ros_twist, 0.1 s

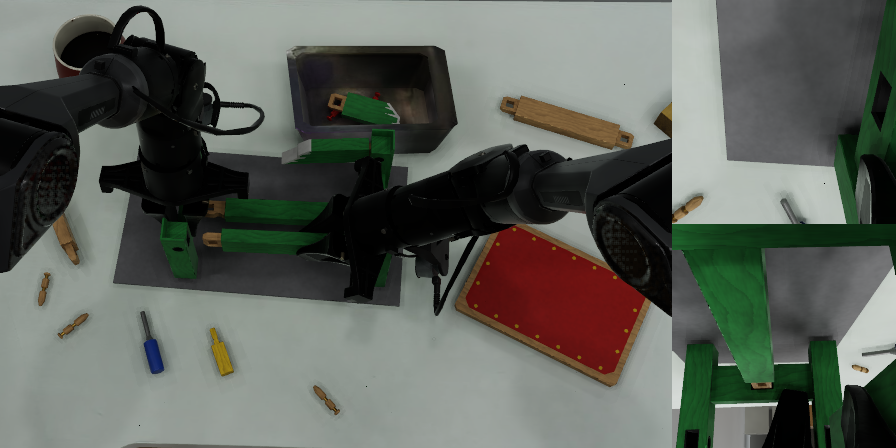R 333 54 90, 4 71 -70, -100 6 0, 15. L 367 193 67, -17 3 -98, -2 -100 -3, 14. Camera -23 23 955, 40 1 -92, 2 -100 0

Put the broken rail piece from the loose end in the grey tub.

right_twist: {linear: {x: 0.000, y: 0.000, z: 0.000}, angular: {x: 0.00, y: 0.00, z: 0.00}}
right_gripper: {position: 0.000}
left_twist: {linear: {x: 0.002, y: -0.024, z: 0.002}, angular: {x: 0.00, y: 0.00, z: 0.00}}
left_gripper: {position: 0.000}
